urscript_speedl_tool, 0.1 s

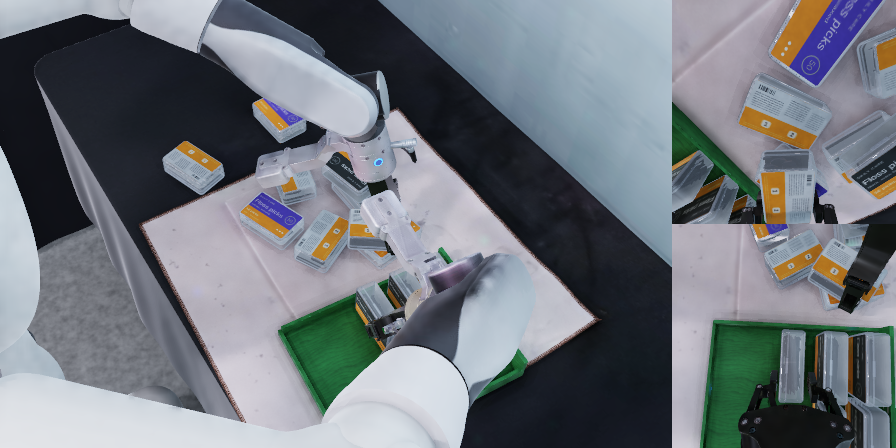R 75 870 519, -24 87 44, 88 0 47, 38. L 90 881 677, 26 97 -2, 6 1 100, 57. Camera 932, 0 79 61, 100 0 0

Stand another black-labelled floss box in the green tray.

speedl(in_tool([0.025, -0.003, -0.060, 0.00, 0.00, 0.00]), a=5) # right
rq_move(92) # right
speedl(in_tool([-0.020, -0.016, -0.124, 0.02, -0.01, -0.30]), a=5) # left
rq_move(198) # left
